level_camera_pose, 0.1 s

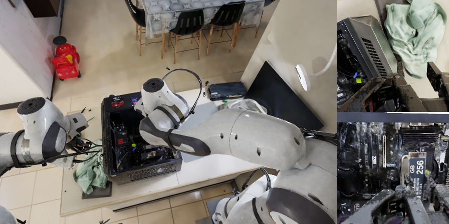R -46 794 386, 1 100 -1, 26 -1 -97, 21. L -360 748 276, 0 100 0, -99 0 16, 36. Camera 1041, 0 85 53, 100 0 0
R488699347501600499526499403021 L410687319500600500401500516036

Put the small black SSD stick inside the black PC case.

R484702340500600500524500403000 L410687319500600499401500516036
